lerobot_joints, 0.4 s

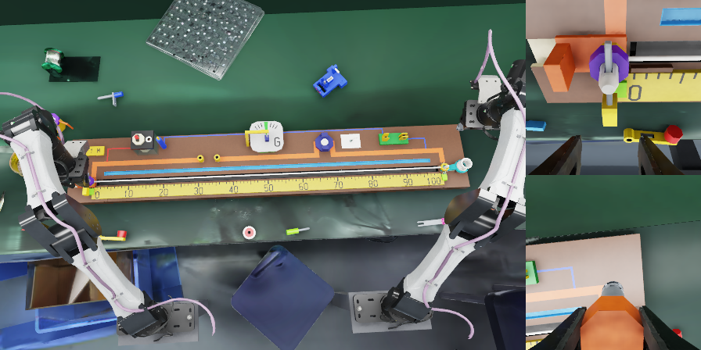R joints -27 133 137 -78 -3 -21, 457 -530 181, 27 -7 -96, -10 -99 5, 32. L joints 26 138 127 -94 -7 27, 357 507 102, -28 0 -96, -2 -100 1, 33. Camera 81 24 1084, 27 -1 -96, -5 -100 0
{"right_j1.pos": -27.0, "right_j2.pos": 133.4, "right_j3.pos": 137.3, "right_j4.pos": -78.1, "right_j5.pos": -3.4, "right_j6.pos": -21.0, "right_grip.pos": 35, "left_j1.pos": 26.0, "left_j2.pos": 138.0, "left_j3.pos": 127.4, "left_j4.pos": -94.0, "left_j5.pos": -6.9, "left_j6.pos": 26.6, "left_grip.pos": 37}

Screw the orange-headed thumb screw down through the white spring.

{"right_j1.pos": -31.0, "right_j2.pos": 136.2, "right_j3.pos": 142.1, "right_j4.pos": -87.7, "right_j5.pos": -7.9, "right_j6.pos": -45.8, "right_grip.pos": 0, "left_j1.pos": 26.0, "left_j2.pos": 138.0, "left_j3.pos": 127.4, "left_j4.pos": -94.0, "left_j5.pos": -6.9, "left_j6.pos": 26.6, "left_grip.pos": 37}
